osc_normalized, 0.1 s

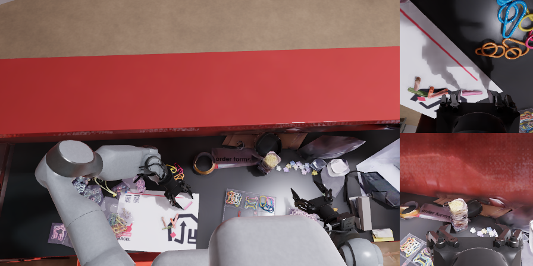R 295 -333 206, 78 21 -59, 26 -97 0, 89. L 284 87 12, -43 -44 -79, 71 -70 0, 59. Camera 71 50 1271, 38 -2 -92, -4 -100 0

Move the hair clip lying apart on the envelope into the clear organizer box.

[0.000, 0.000, 0.000, 0.000, 0.000, 0.000, -1.00, -0.013, -0.006, 0.009, 0.063, -0.054, 0.003, -0.32]
